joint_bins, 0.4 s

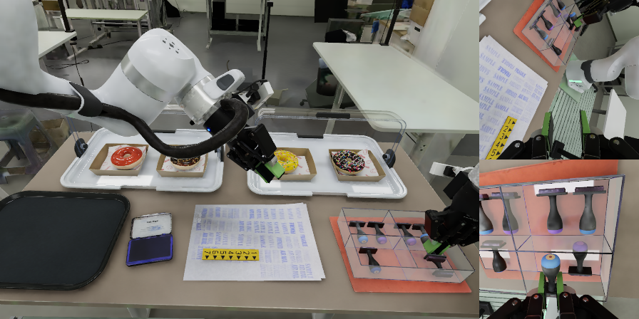R joints 26 -50 -43 -167 -21 118 15, 273 -424 73, -8 22 -97, -10 -97 -21, 15. L joints -23 0 -13 -121 -61 113 39, 340 -70 212, -41 -70 -58, -48 -37 79, 38. Camera -65 3 573, 78 -1 -63, 1 -100 3

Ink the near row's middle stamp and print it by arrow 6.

136 116 144 136 137 112 128 1 128 128 128 128 128 128 128 111
